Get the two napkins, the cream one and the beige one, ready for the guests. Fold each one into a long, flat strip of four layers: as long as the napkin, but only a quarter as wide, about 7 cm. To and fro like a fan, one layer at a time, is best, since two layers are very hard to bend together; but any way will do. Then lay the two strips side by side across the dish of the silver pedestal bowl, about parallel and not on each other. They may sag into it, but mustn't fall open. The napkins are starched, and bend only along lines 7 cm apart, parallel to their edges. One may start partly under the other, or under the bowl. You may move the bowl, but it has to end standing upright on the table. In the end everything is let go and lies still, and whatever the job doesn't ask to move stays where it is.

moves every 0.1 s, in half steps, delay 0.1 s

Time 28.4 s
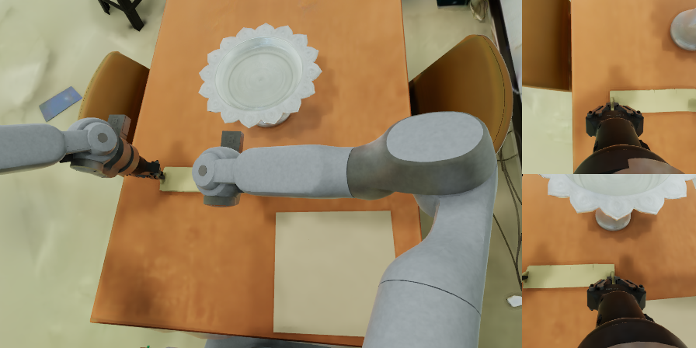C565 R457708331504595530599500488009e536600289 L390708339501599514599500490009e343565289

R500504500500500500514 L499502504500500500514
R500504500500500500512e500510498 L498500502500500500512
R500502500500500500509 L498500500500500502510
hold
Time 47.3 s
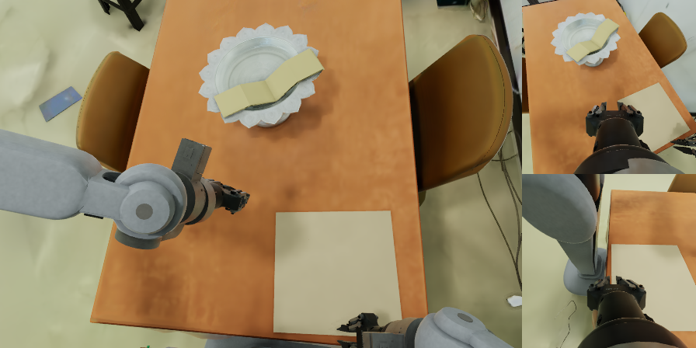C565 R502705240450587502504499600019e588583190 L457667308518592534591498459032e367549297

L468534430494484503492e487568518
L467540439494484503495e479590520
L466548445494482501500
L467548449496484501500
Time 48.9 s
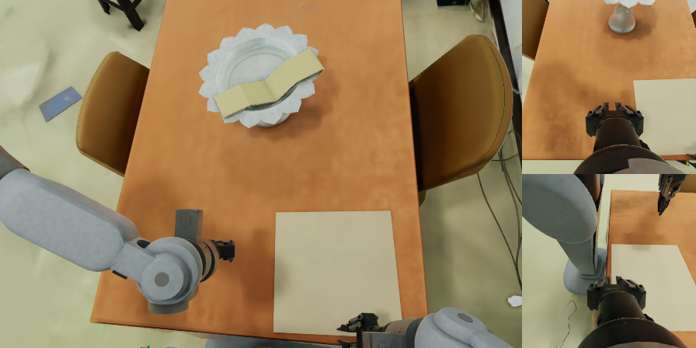C565 R502705240450587502504499600019e588583190 L443694288502595531600500495021e368582303

L498510500
L498504500
Le498510498
Le498510498
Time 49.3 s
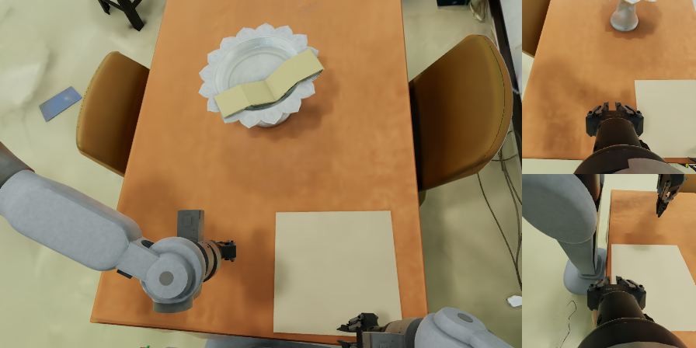C565 R502705240450587502504499600019e588583190 L443695288501595530600500497021e369583303

hold
hold
hold
R498506500
R498512498
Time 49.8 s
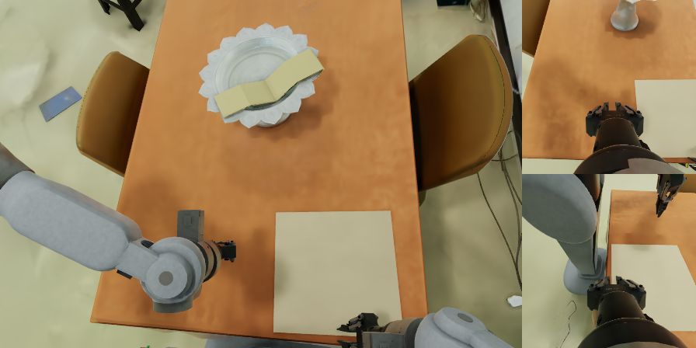C565 R501705240450587503504499600019e589583191 L443696288501595530600500497021e368584303

R499512496
R499512496498502500500
R498512498
R499510496
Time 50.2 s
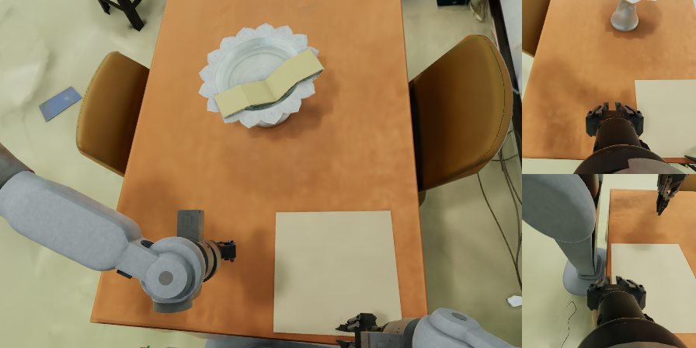C565 R501708240450587503505500600019e590581197 L443695288501595530600500497021e368584303

R501508496
R501510496
R501512496
R501510494
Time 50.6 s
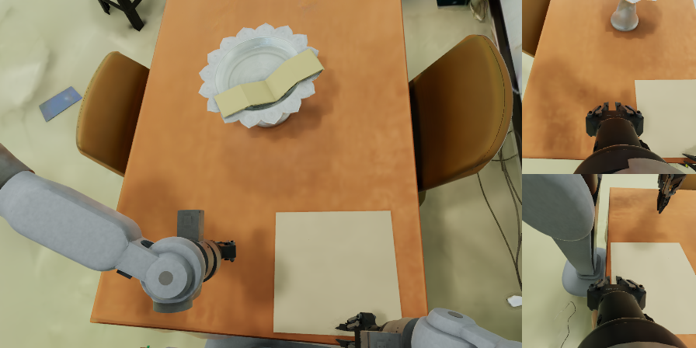C565 R501709240450587503505499600019e591580203 L443695288501595530600500497021e368584303

R501510494e502498522
R499510496
R500500500
R500500500
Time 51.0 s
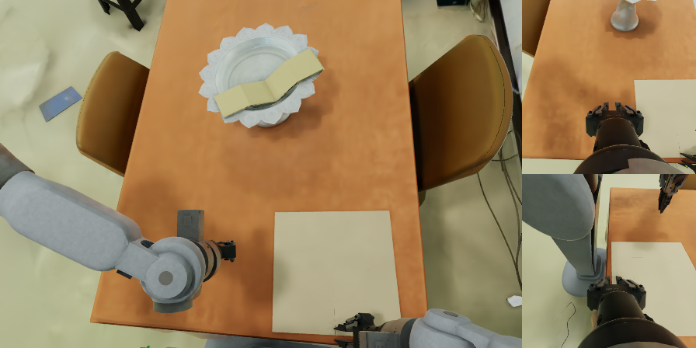C565 R500710240450586503505500600019e591579208 L443695288501595530600500497021e368584303

hold
hold
R500500500500500502481
R500500500500500502481
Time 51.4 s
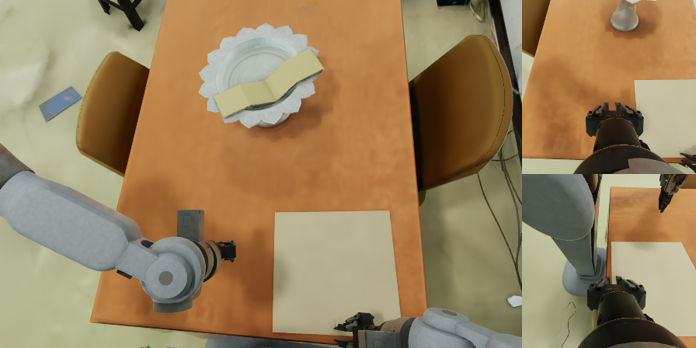C565 R500710240450586502505500600015e591579209 L443695288501595530600500497021e368584303

R502502500500500500489
R500500498500500500492
R500500498500500500492
R500500500500500500492
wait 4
R494496513
R490492526
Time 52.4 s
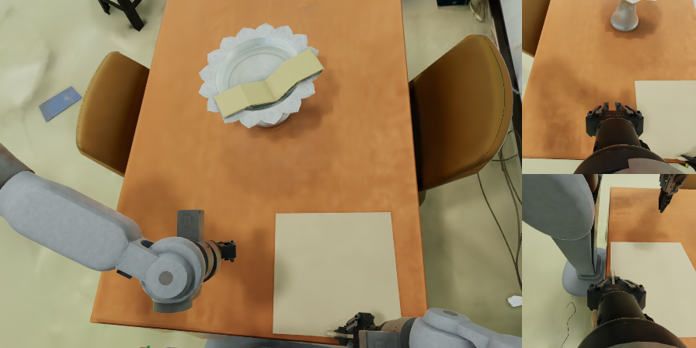C565 R500710240450586502505500600008e591579210 L443695288501595530600500497021e368584303

R483494552
R477498565
R478500573504494497492
R480502570
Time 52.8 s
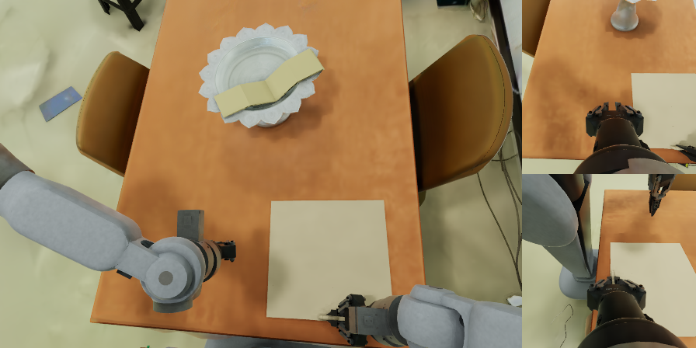C565 R496709250450586502505500600008e590578224 L443695288501595530600500497021e368584303

R480500560e488508557
R485502551e488508539
R491490528494500501492
R498478514488498502492
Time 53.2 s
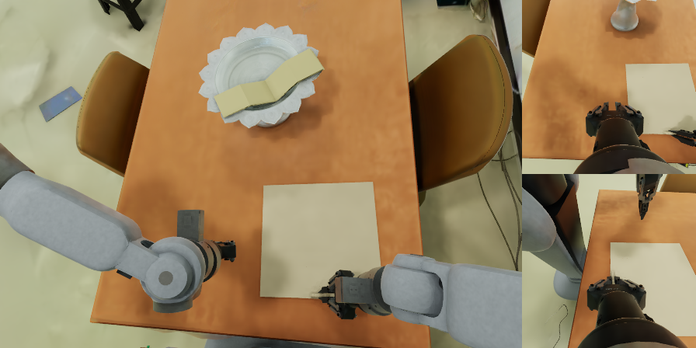C565 R492709260450587500504502600008e587577236 L443695288501595530600500497021e368584303

R502460522480498501492
R502448536474500500492
R504448558469500499492
R505452566467500500492
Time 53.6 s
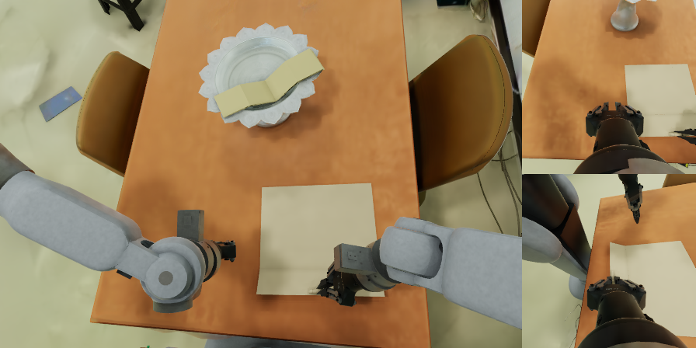C565 R492701262449584484504520598008e585575241 L443695288501595530600500497021e368584303

R508468582469498499492
R509480586467500500492
R508496559482500499492e469514556
R508510556484500499492e466526552
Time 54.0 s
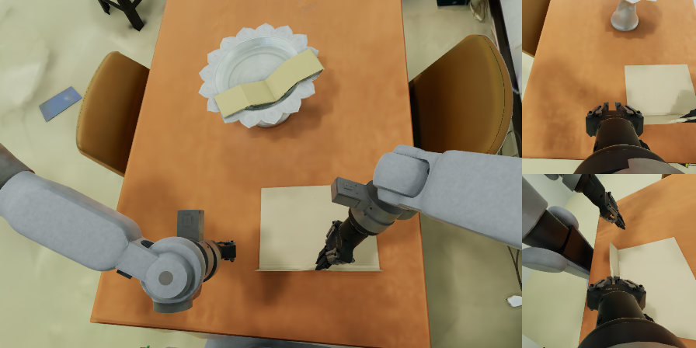C565 R493694275448578464503543590008e576573258 L443695288501595530600500497021e368584303

R503512554472500501492
R502524573471500499492
R503534566471500499492
R505528540484502499514
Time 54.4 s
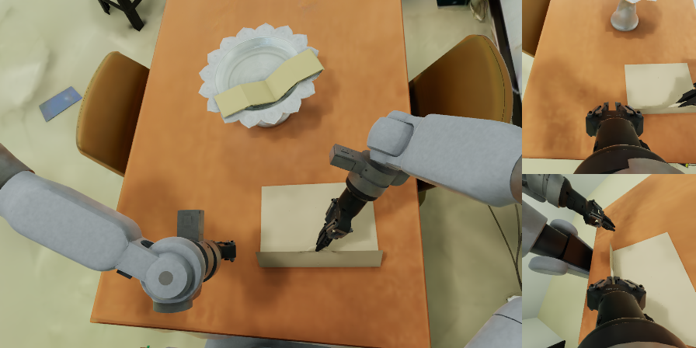C565 R493696285448568449502560580008e567579270 L443695288501595530600500497021e368584303

R504516522498502498512
R501502506500500500510
R498500500
hold
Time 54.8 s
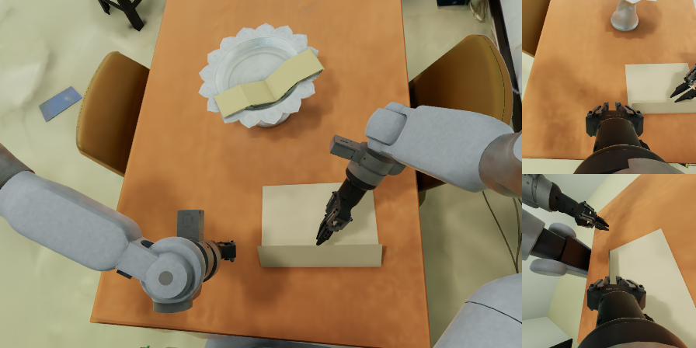C565 R494699288448567446503564577019e562584275 L443695288501595530600500497021e368584303

hold
hold
R505494505503514491500
R512488510505528483500
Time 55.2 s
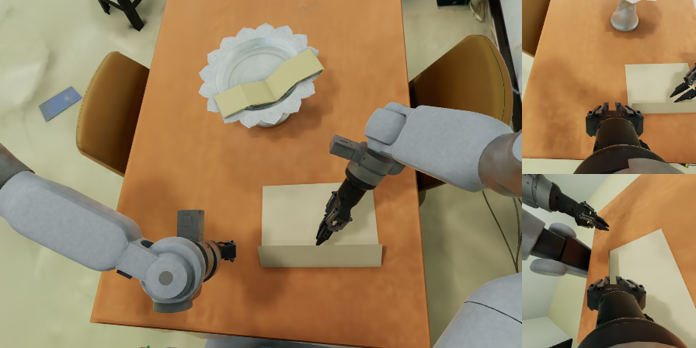C565 R494699289448568449507563577019e564582273 L443695288501595530600500497021e368584303

R526478508505534481500
R533476502505534481500
R538480499505532481500
R538482497505532481500
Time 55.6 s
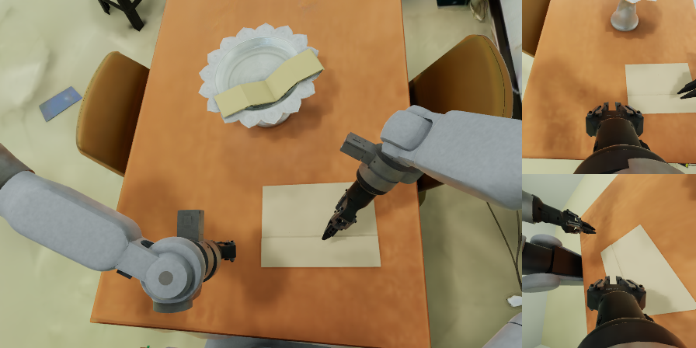C565 R499696291448577463532558575019e572576265 L443695288501595530600500497021e368584303

R539486493505534481500
R539488491505534481500e534462439
R538494487505532481500e527462445
R542496487505530481500
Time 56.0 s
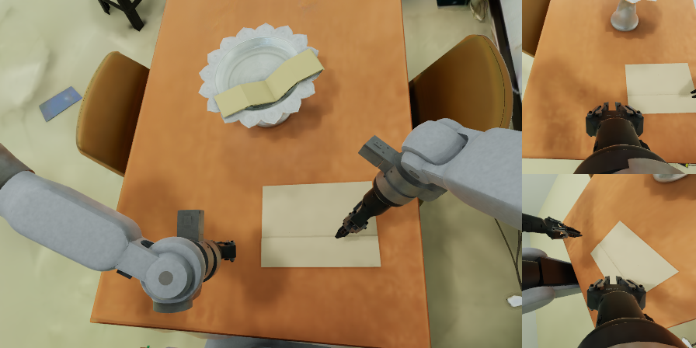C565 R507694291452585479558548566019e580570252 L443695288501595530600500497021e368584303

R540500483505532481500
R538502485505534481500
R533504482505532481500e511472458
R536506484505532481500e509478460
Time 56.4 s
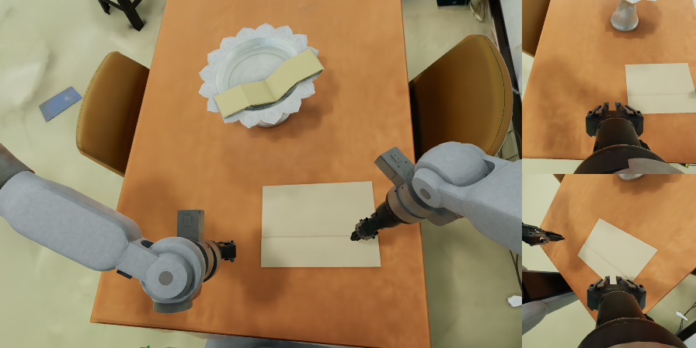C565 R516695290462592493578536551019e585567240 L443695288501595530600500497021e368584303

R533510482505532481500 L514492500
R533514482505532481500 L528484497
R527516481505532483500 L552496497
R522518484503530483500e495482505 L563510499
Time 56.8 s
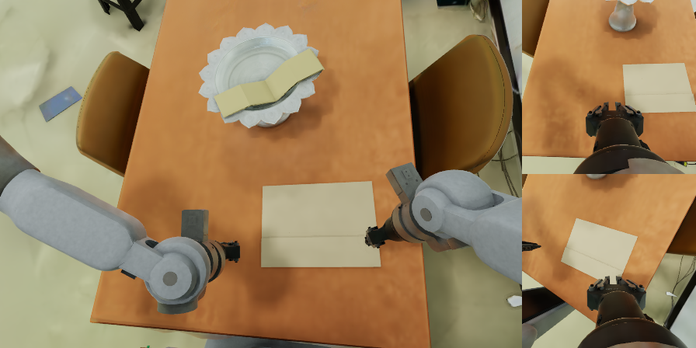C565 R524698288476597504593521531019e587565234 L447694288501595530600500497021e372585304

R512514486502518489500e486468527 L547514500e544534507
R512514490502512489500 L533520500e529538501
R513518492502516489500 L526528498
R506518489500516490500 L526528500
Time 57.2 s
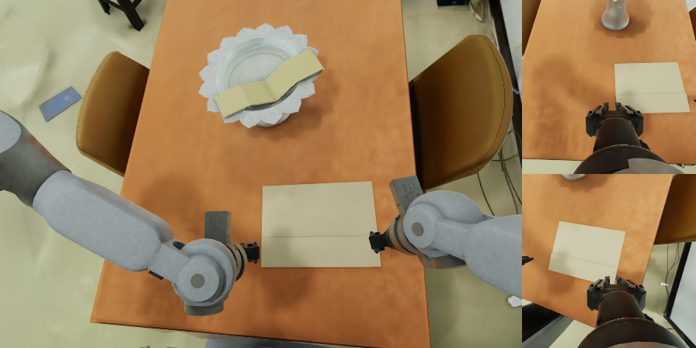C565 R528701286487599511598511515019e585563236 L456698287501595530600500496021e381591305

R502514489501512492500e489492528 L521522503
R499508496501506496500e488488526 L516516501
R503508493499508494500 L510516500
R504508497501512494500 L506516499
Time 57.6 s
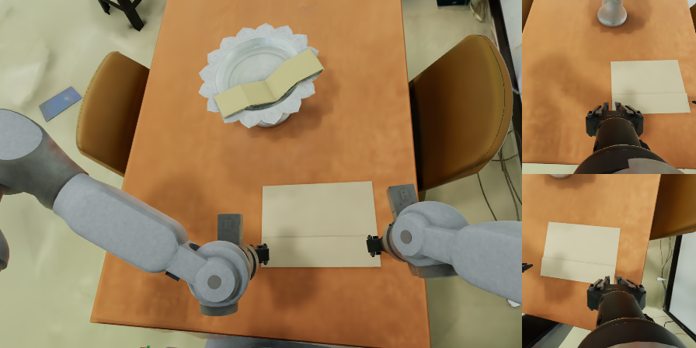C565 R528703285492599512599507508019e584562240 L459701287501595530600500497021e384594305

R497508494501510494500 L504518499e503522495
R497508494501510494500 L504516499e503522495
R495508497501510494500 L502516500
R497508496501508494500 L502512502
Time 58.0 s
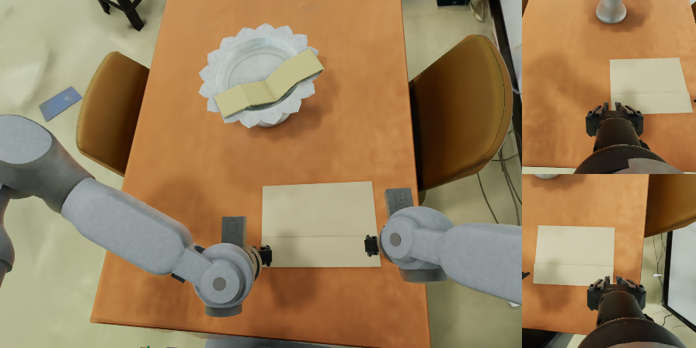C565 R529705285498599514600502499019e583563243 L460704287501595530600500497021e385597305

R495504497 L502508500
R497500496 L502504500
hold
hold
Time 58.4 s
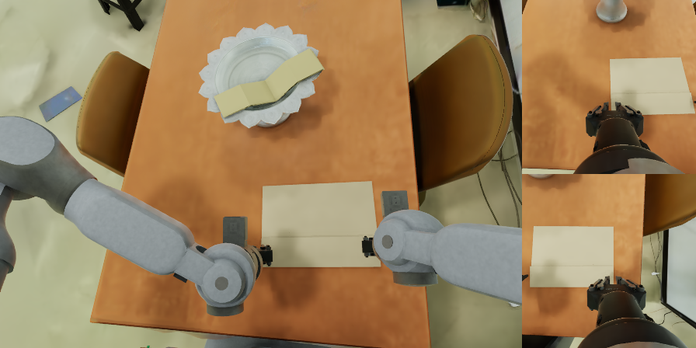C565 R528706285501599514600500497019e582564246 L460705287501595530600500497021e385598305

hold
R500504498 L503506495
R499508496 L503510493500498500500
R499512494 L503510491
R499512494 L501510492
R499512496 L501512492500498500500
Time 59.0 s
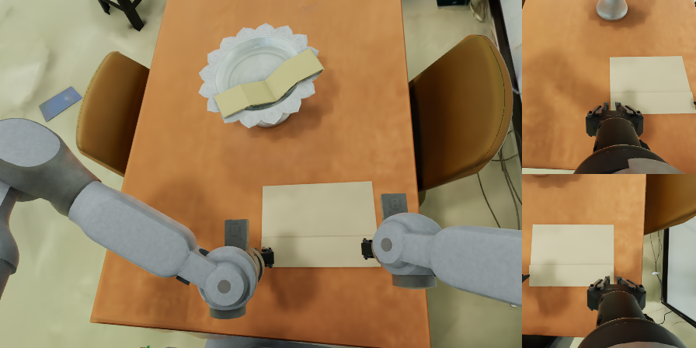C565 R528707284501599514600500497019e582565246 L460707286501595530600500498021e386599304

R497512496 L501512492
R498512498 L501510496
R500512500 L502510498
R500510502 L502510500
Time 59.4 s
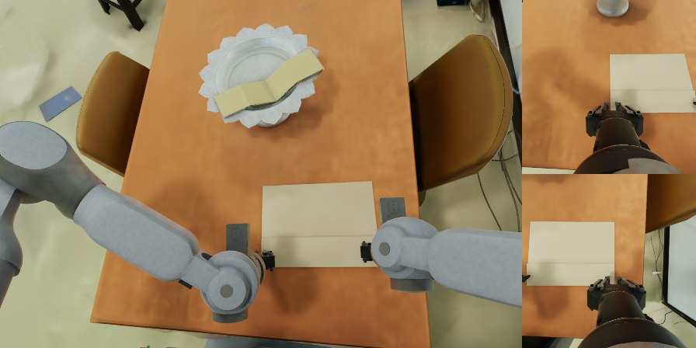C565 R528709283501599514600500497019e582566247 L460709285500595530600500499021e387601304

R500510502 L502510500
R501510504 L500510500e497518494
R500500500 L500500500
R500500500 L500500500
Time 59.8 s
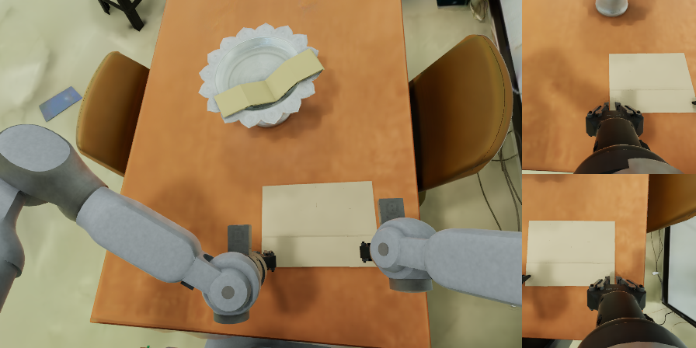C565 R528710283501599514600500497019e581567248 L461710285501595531600500498019e387603304

R500500500
hold
R502500500500500500481 L500502500500500500481
R502500500500500500481 L500502500500500500481
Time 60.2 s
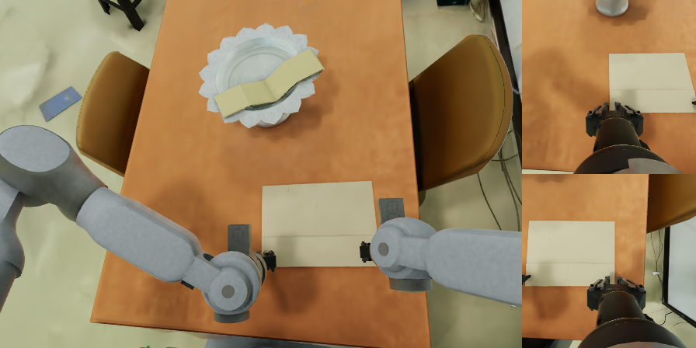C565 R528710283501599514600499497015e581567248 L461710285501595530600500498015e387603304

R500500498500500500489 L498502500500500500489
R500500498500500500492 L500500500500500500492
R500500498500500500492 L500500500500500500492
R500500500500500500492 L500500500500500500492
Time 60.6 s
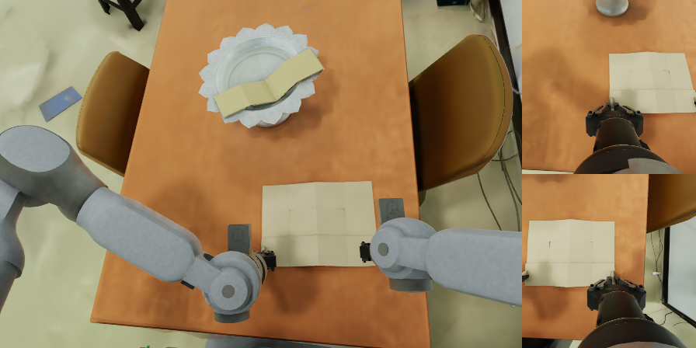C565 R528710283501599514600499497009e581566248 L461710285501595530600500498009e387603304

R502496500 L498496500
R502490500 L498490500
R500492500 L498490500
L500492500
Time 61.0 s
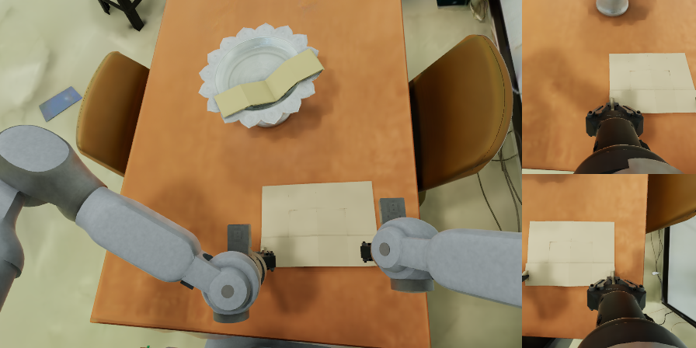C565 R528709283501599514600500497009e582566247 L461710285501595530600500498009e387603304

L500496500
hold
hold
L500496502
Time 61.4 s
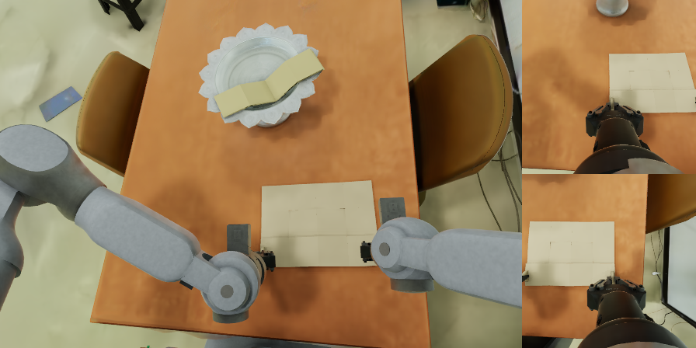C565 R528709283501599514600500497009e582566247 L461709285501595530600500498009e386603304

hold
hold
hold
hold
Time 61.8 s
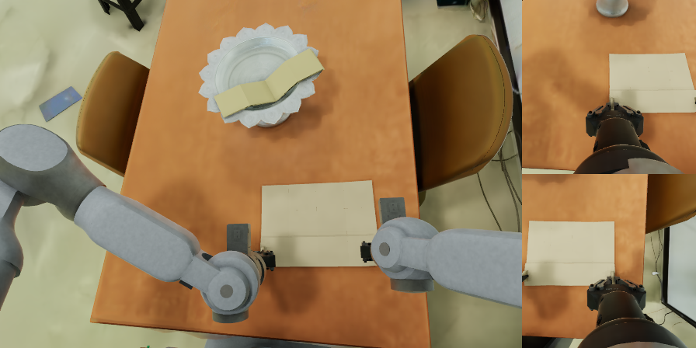C565 R528709283501599514600499497009e582566247 L461709285501595530600500498009e386602304

hold
R500490502 L502490500
R498482502 L502482502
R499470504 L503470504
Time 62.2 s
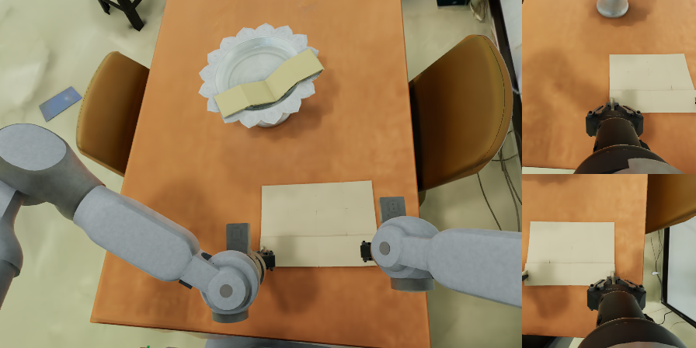C565 R528708283501599514600499497009e582565246 L461708285500595530600500499009e386601304

R499462506 L501462506
R500456512 L502456510
R501454516 L502454514
R501452518 L503452518
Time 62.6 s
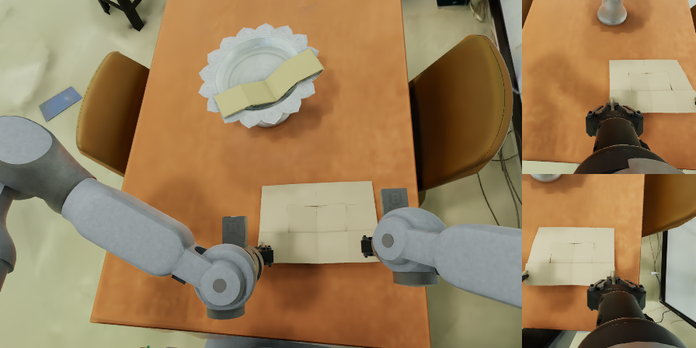C565 R528700285501599514600499497009e583561242 L461700286500595530600500499009e385597305

R502452522e511490468 L503452520
R502456524e507492472 L503456520
R499458529 L502460522
R499462527 L502464522
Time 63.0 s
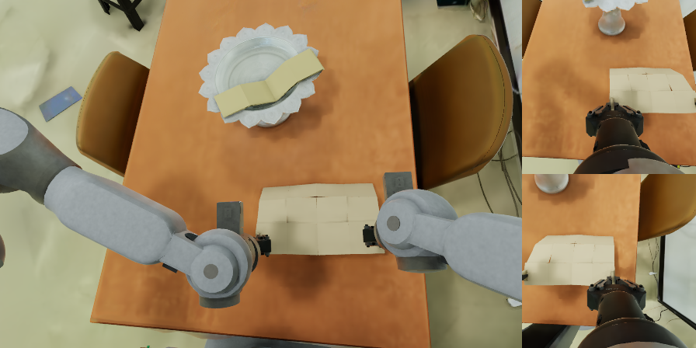C565 R528691288501599513600499497009e584559237 L461691290501595530600500498009e382591306

R500466526 L502468522e492468503
R501480518 L502482512e498476502
R504492511 L503494506
R503500504
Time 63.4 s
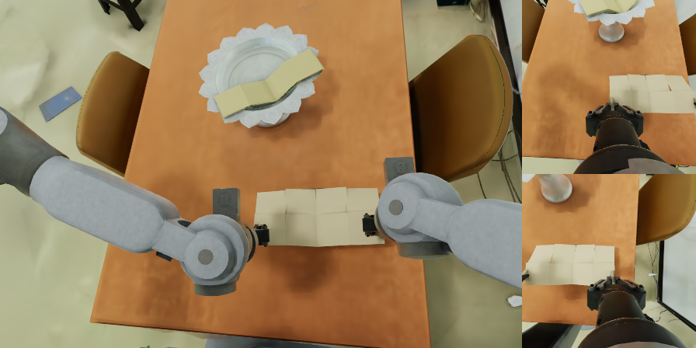C565 R528686291501599514600500497009e584556235 L461686294501595530600500499009e381587306

R503500504
hold
hold
hold
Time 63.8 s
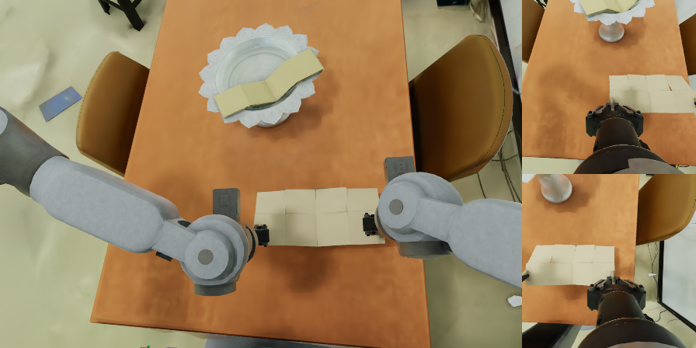C565 R528686292501599514600500497009e584556235 L461686293501595530600500499009e381587306

hold
hold
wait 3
L498500500
R502500500 L496500501
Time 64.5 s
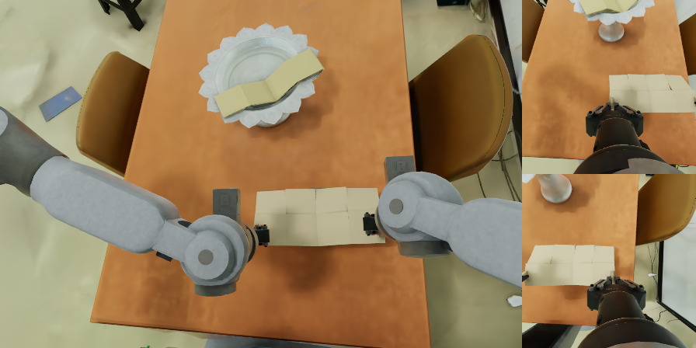C565 R528686292501599514600499497009e584556236 L461686293501595530600500498009e381587306

hold
hold
hold
hold
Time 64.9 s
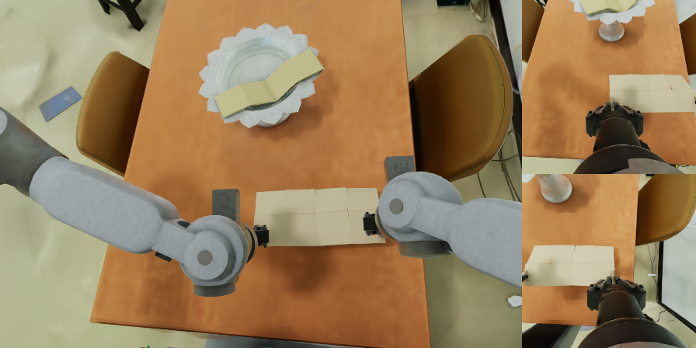C565 R528686292501599514600499498009e584556236 L461686293501595530600500498009e381587306

hold
hold
hold
hold
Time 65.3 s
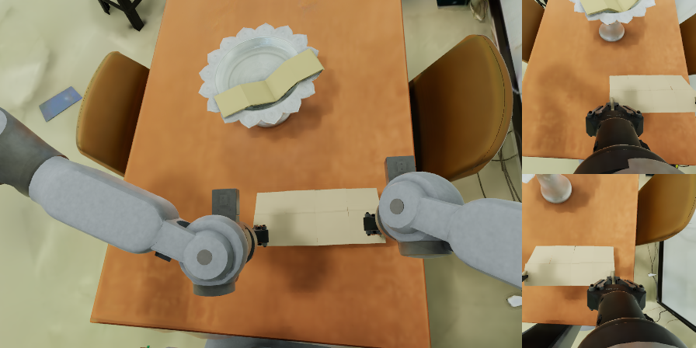C565 R528686292501599514600499497009e584556235 L461686293501595530600500499009e381587306

hold
hold
hold
R500498488 L500498488
R500496474 L500496474
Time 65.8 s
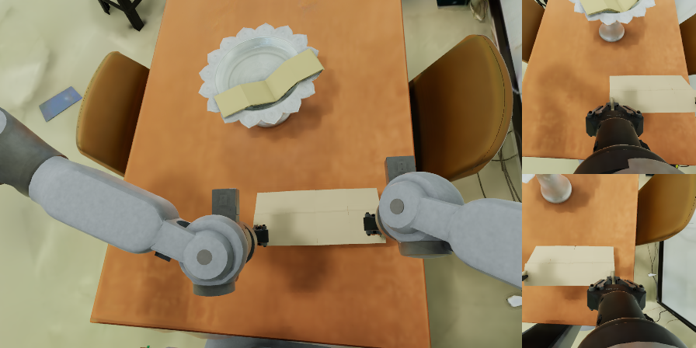C565 R528686292501599514600499497009e584557234 L461686293501595530600500499009e381587306

R497492462 L497494462
R495490462 L497492462
R497492470 L497494468
R498492474e501490484 L498494476
